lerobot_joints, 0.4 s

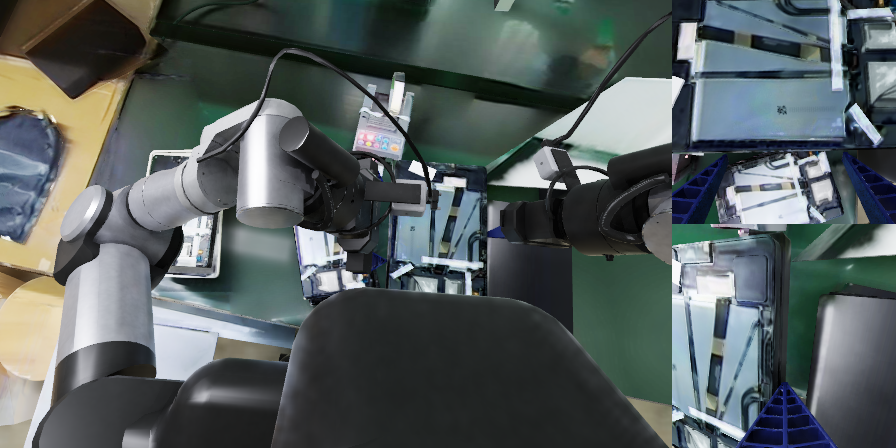R joints -80 -105 70 -131 -115 57 -50, 285 -214 289, 15 37 -92, 5 -93 -37, 0. L joints -59 36 -32 -123 78 92 97, 282 -42 288, -2 -56 -83, -100 2 1, 103. Camera 134 27 895, 24 2 -97, 7 -100 0
{"right_j1.pos": -80.3, "right_j2.pos": -105.1, "right_j3.pos": 70.4, "right_j4.pos": -130.6, "right_j5.pos": -114.9, "right_j6.pos": 57.1, "right_j7.pos": -50.0, "right_grip.pos": 0, "left_j1.pos": -59.1, "left_j2.pos": 36.3, "left_j3.pos": -31.8, "left_j4.pos": -123.2, "left_j5.pos": 77.8, "left_j6.pos": 92.1, "left_j7.pos": 97.1, "left_grip.pos": 100}

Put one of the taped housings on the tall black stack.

{"right_j1.pos": -80.0, "right_j2.pos": -113.4, "right_j3.pos": 70.1, "right_j4.pos": -129.6, "right_j5.pos": -123.2, "right_j6.pos": 58.4, "right_j7.pos": -58.8, "right_grip.pos": 0, "left_j1.pos": -65.1, "left_j2.pos": 31.2, "left_j3.pos": -33.8, "left_j4.pos": -119.9, "left_j5.pos": 77.6, "left_j6.pos": 89.3, "left_j7.pos": 94.9, "left_grip.pos": 100}
